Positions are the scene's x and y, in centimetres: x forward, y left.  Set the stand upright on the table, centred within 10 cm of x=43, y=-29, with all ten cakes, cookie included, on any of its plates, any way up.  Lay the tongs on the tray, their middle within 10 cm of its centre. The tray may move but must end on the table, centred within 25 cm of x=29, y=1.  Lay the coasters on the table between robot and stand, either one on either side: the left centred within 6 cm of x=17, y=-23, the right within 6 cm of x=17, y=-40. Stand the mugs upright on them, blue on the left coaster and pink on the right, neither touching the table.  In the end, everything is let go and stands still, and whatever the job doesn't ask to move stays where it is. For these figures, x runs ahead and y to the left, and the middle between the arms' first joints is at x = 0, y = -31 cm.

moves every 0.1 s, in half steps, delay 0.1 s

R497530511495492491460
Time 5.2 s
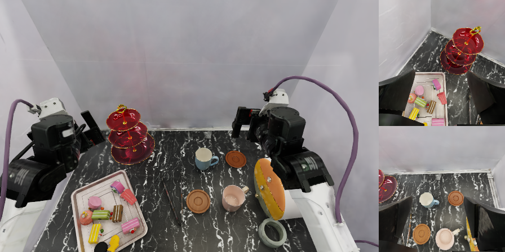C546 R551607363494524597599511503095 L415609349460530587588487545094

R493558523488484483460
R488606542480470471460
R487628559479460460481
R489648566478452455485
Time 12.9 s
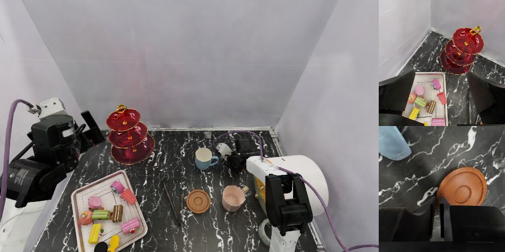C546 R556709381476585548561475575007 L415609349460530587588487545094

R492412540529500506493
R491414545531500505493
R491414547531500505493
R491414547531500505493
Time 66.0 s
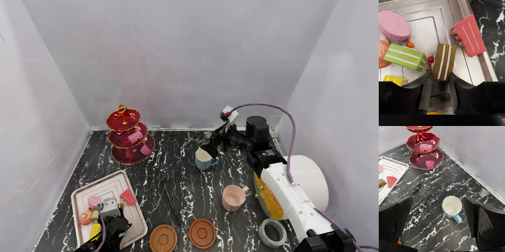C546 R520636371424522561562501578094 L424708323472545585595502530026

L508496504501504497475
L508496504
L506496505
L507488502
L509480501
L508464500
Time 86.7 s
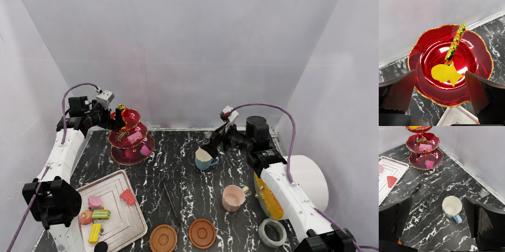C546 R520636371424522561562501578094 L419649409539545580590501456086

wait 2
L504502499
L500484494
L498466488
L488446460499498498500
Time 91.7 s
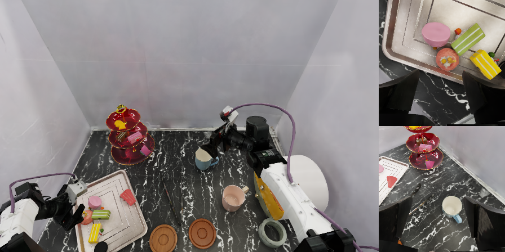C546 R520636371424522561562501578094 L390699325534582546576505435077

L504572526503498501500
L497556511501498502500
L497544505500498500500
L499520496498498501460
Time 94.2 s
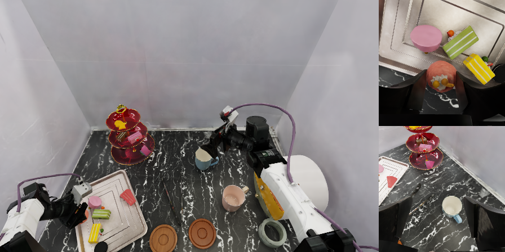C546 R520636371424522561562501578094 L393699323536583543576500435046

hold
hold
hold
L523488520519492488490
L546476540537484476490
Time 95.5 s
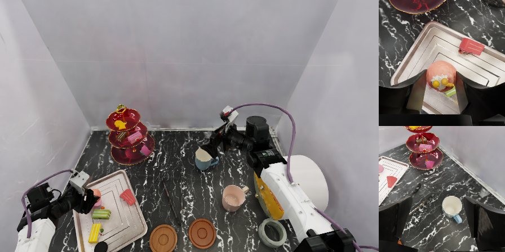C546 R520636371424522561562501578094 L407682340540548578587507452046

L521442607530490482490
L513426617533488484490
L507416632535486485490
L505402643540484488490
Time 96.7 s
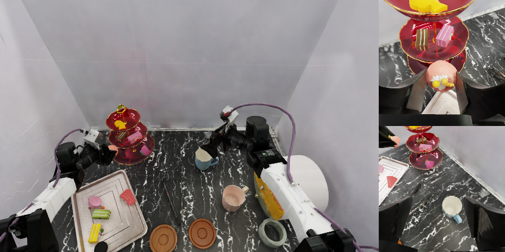C546 R520636371424522561562501578094 L416667384542525587590498457046

L533496592506508500490
L537500593511510501490
L531508574515508502490
L526508563521508502490
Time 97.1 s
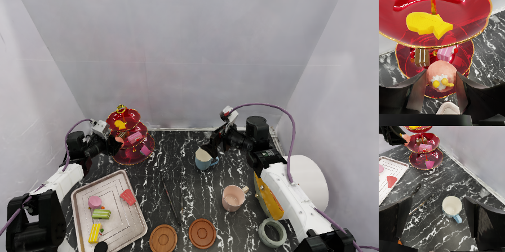C546 R520636371424522561562501578094 L420670397547526584588497452046

L520528538517506501490
L519546519511504501490
L512516511509502501490
L508490504506500500490
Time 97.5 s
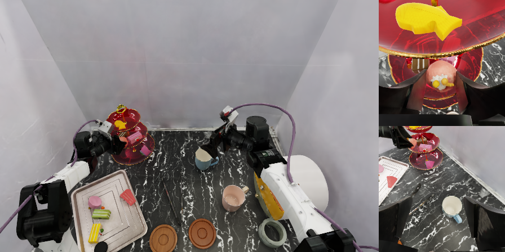C546 R520636371424522561562501578094 L420675400548524584587499451046

L507490502504500501526
L509490501504500501526
L509490501504500501525
L508492500
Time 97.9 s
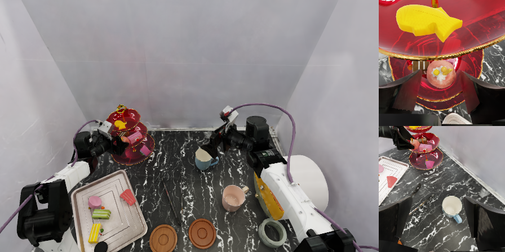C546 R520636371424522561562501578094 L420675401548524585587499451070

L508494500
L508494500
L508494500
L508494500
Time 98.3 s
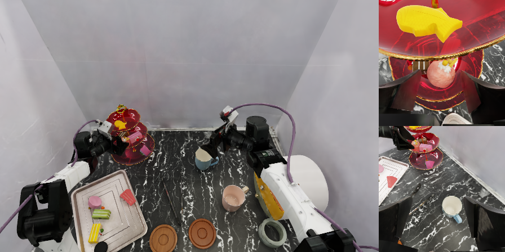C546 R520636371424522561562501578094 L420675401548524585587499451070

L508494500
L504494501
L500494500
L496494499
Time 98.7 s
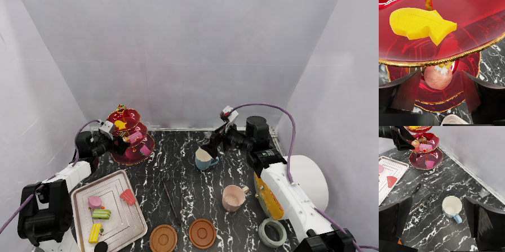C546 R520636371424522561562501578094 L422675401549523584587499450070

L496494499
L496494499
L496496499
L496496501
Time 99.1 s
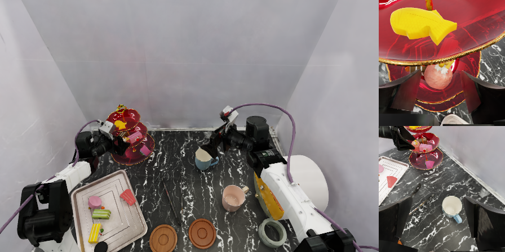C546 R520636371424522561562501578094 L422675401548523585587500451071

L498496501
L498496501
L498496501
L498496501
L491476484502498499500
L485456467
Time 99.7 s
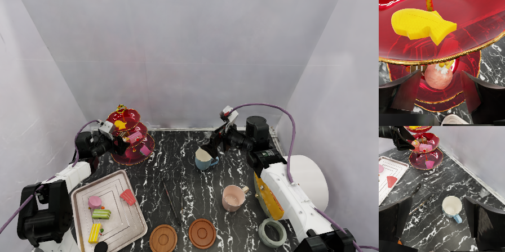C546 R520636371424522561562501578094 L422674400548523585587500451070

L479444427500484500500
L474440395497470499500
L482480382491456497508
L493512391486448494508
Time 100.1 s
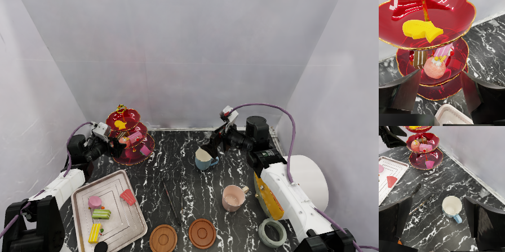C546 R520636371424522561562501578094 L420662386539519590591503459073

L504552413479446494506
L515578426474446491500
L511580436475444493500
L504576438475442493500
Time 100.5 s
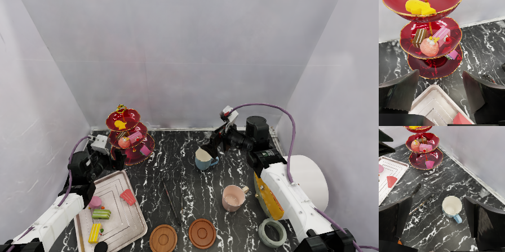C546 R520636371424522561562501578094 L425667371520524595598500480078

L502568439477442494500
L497566438480442496500
L497570436480442496500
L496572432478442496500
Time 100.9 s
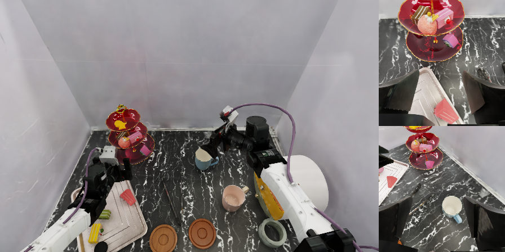C546 R520636371424522561562501578094 L430673361500529596600497501078

L495572430479442498500
L494572426479440498500
L493574423477440501500
L492574421477440501500
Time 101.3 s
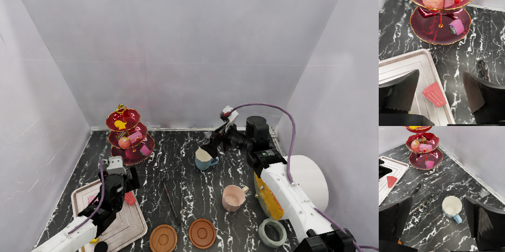C546 R520636371424522561562501578094 L435680352482535592598494521078

L488570426478442505500
L486564433479446507500
L483548447483452507500
L485528459490458507500
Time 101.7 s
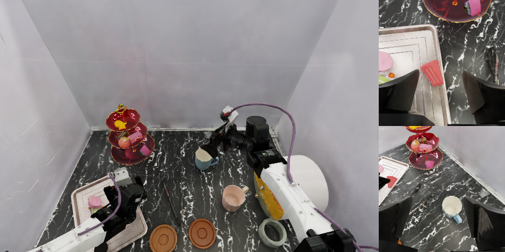C546 R520636371424522561562501578094 L438689341465544583591496540078

L484518467492466507500
L483516472492472509500
L481512481493480511500
L483506486495486512500
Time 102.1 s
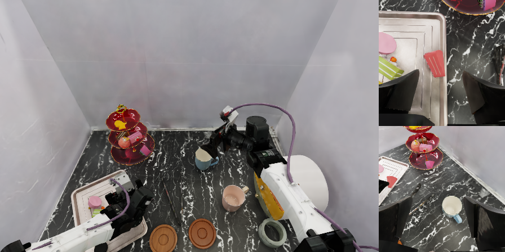C546 R520636371424522561562501578094 L438692337457546578586494551078

L486502494496490514500
L487500498496492514500
L489500497496494514500
L489498499496494514500
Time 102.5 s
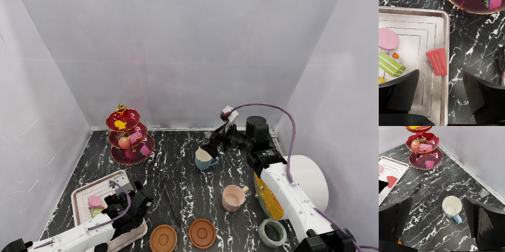C546 R520636371424522561562501578094 L437692337455546576585495553078

L489498499495496512500
L491500499497498509500
L492500496498498507500
L495502497
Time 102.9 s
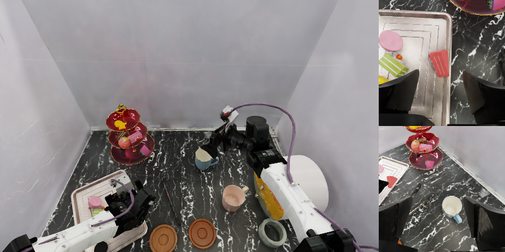C546 R520636371424522561562501578094 L436692337452545575584499554078

hold
hold
hold
hold
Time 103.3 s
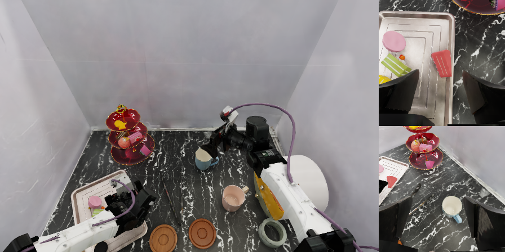C546 R520636371424522561562501578094 L436692336451545575584501555078

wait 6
L507504515505508494500
L509510529509512489500
L501514537512516490500
L491520538510518491500
L483536533506516494500
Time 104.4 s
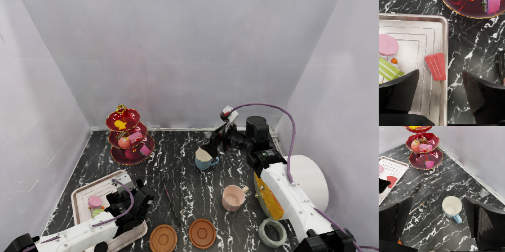C546 R520636371424522561562501578094 L436693341455543578586496551078

L486548528503514497500
L487568512497510499500
L489584497492508502500
L490576488490506503500
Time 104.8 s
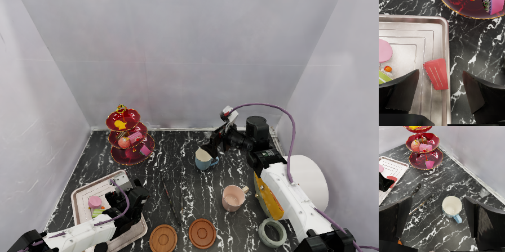C546 R520636371424522561562501578094 L433701343457542580587496549078

L489562485490504503500
L496530493494504500460
L501510497494504500460
L499506496494504500460
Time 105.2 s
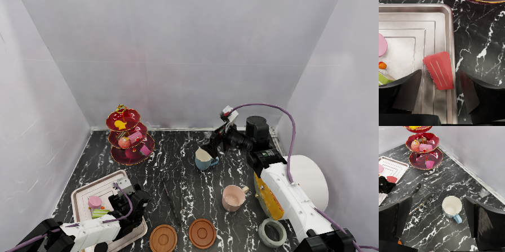C546 R520636371424522561562501578094 L433706343456543579587499549040

L499506496494502500460
L499506496494504500464
L499506496494504500474
L499508496496504499475
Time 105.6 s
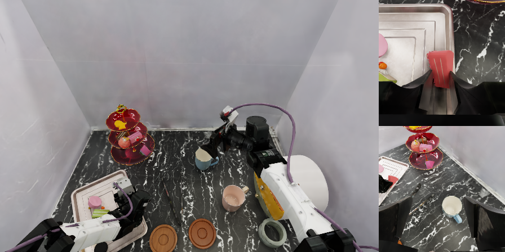C546 R520636371424522561562501578094 L433706343456543579587499549026

L499508496496504499475
L500492494
L501478491
L501456489
L503438491
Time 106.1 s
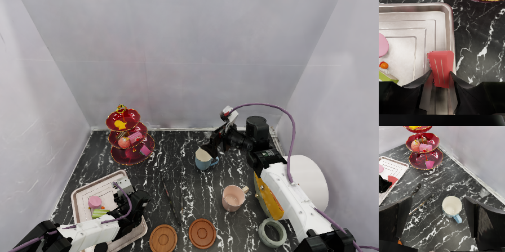C546 R520636371424522561562501578094 L432704342457545578588500548026

L505440494
L503452491
L499478490
L497492490
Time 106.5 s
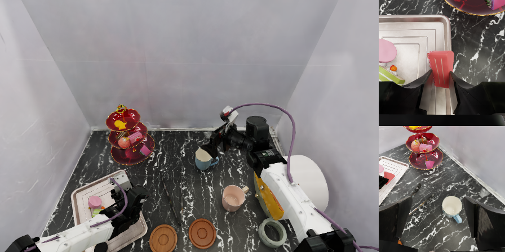C546 R520636371424522561562501578094 L433696341457545579588500548026

L500496494
L504494499
L504490501
L507490502
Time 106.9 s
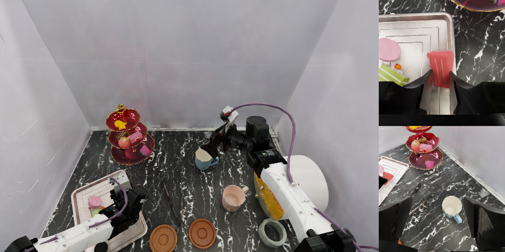C546 R520636371424522561562501578094 L432697340457546578588502548025

L507490502
L505490503
L501492504
L499496503
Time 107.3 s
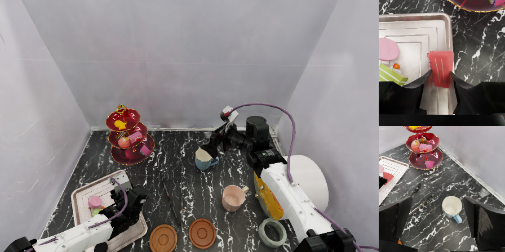C546 R520636371424522561562501578094 L433696341458546578588500547025

hold
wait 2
L502500512504510501490
L505500524510520497490
L504494534514532498490
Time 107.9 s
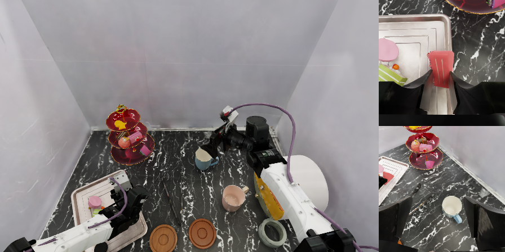C546 R520636371424522561562501578094 L434694342460544580589498545025

L501494537515542500490
L496490541514550504490
L499488542514558506490
L497492539513560508490
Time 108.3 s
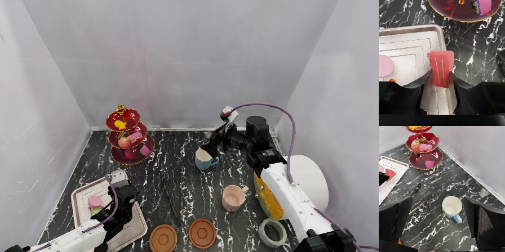C546 R520636371424522561562501578094 L430693347472539588595496532025

L499498536511562509490
L502506533507562508490
L503512530505562509490
L504508534507562508490
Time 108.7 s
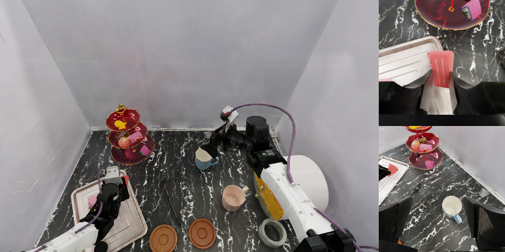C546 R520636371424522561562501578094 L425692353489536593599498513025

L507504536509562508490
L506492540514562506490
L507474548518562505490
L502468554520562504490
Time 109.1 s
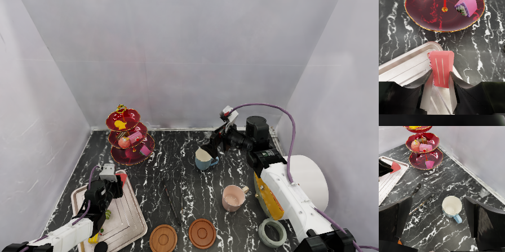C546 R520636371424522561562501578094 L420696357506538592600499494025

L499464557522560504490
L491474553518554503490
L489486545513548502490
L488494542509538501490
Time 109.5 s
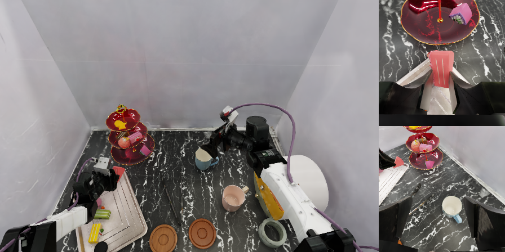C546 R520636371424522561562501578094 L415694366522534591597499476025

L488500535504528499490
L491506545502524499490
L493508557499522498490
L506512572499524498490
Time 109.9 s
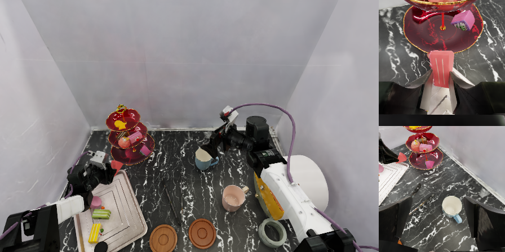C546 R520636371424522561562501578094 L411693375529533590595499470025

L517516574499528498490
L526520571502528499490
L532522568502530499490
L532522555506526500490
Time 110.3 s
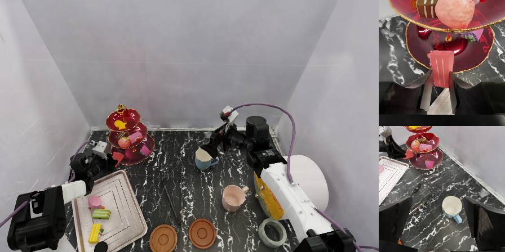C546 R520636371424522561562501578094 L410695388534533588593499465024

L535520546509526501490
L529512520506520500490
L523496506506514500490
L520494498506512498539
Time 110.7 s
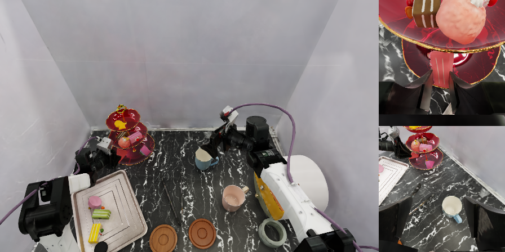C546 R520636371424522561562501578094 L411697394537533587592500461024

L520494496504512499539
L520494496504512499535
L518494497504512499500
L518494497504512499500
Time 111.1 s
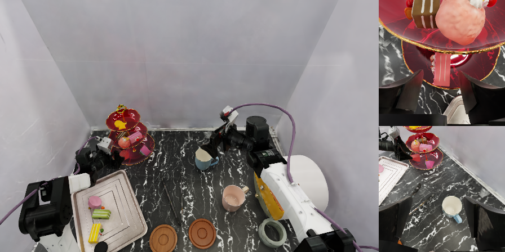C546 R520636371424522561562501578094 L411697394537533587592500461062

L518494497504512499500
L516494497504510499500
L514494498504508501500
L508496500504506501500
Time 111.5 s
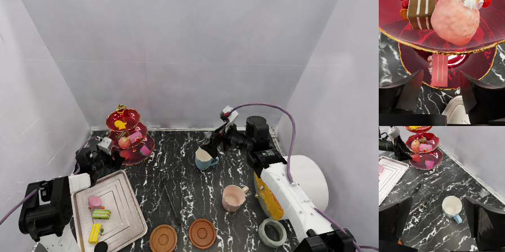C546 R520636371424522561562501578094 L413697393541532586590499457062

L504496499
hold
hold
L496500501
